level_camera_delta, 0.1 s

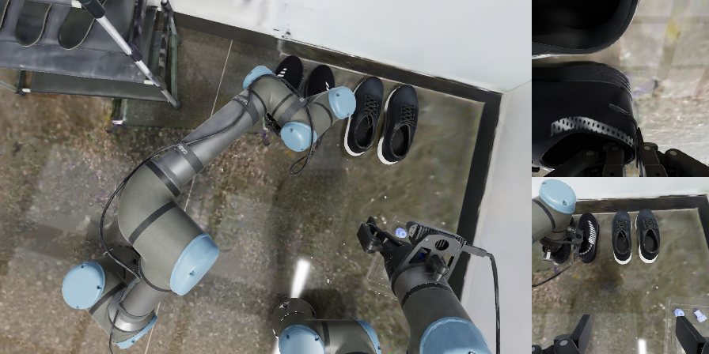R 257 644 -40, 13 88 46, 96 2 -30, 87. L 22 978 277, -51 86 7, -25 -7 -97, 13. Camera 1079, 0 100 10, 100 0 0

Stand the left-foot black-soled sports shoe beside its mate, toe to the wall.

R500500500500500500501 L499504501500500500487
